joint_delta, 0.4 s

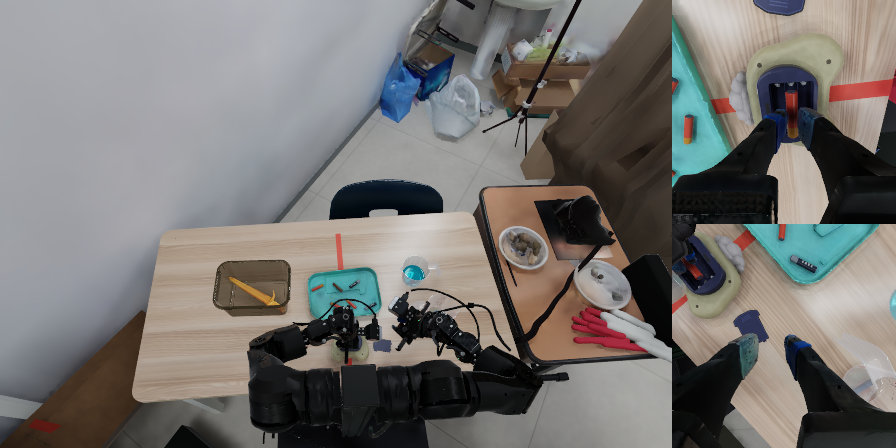R joints 4 65 -39 110 47 13 -36, 234 -150 125, 33 41 -85, 78 -63 0, 21. L joints -37 -15 77 84 -33 -29 73, 205 -14 61, -1 -13 -99, -99 11 0, 9. Camera -109 45 1244, 53 -2 -85, -4 -100 0

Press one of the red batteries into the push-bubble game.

R500500500500500500500501 L517507500475532494476491
